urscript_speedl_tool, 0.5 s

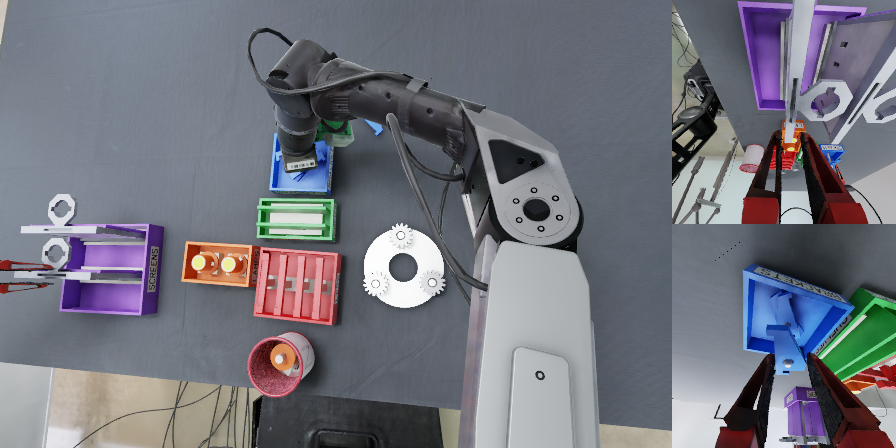R -194 594 203, -33 94 -7, 21 0 -98, 32. L -564 492 -3, 27 96 2, 1 -2 100, 18. Camera 676, -19 97 13, 98 19 0

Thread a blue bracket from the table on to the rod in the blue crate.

speedl(in_tool([0.018, -0.001, 0.048, 0.00, 0.00, -0.01]), a=5) # right
rq_move(177) # right
speedl(in_tool([0.000, 0.000, 0.000, 0.00, 0.00, 0.00]), a=5) # left
rq_move(200) # left
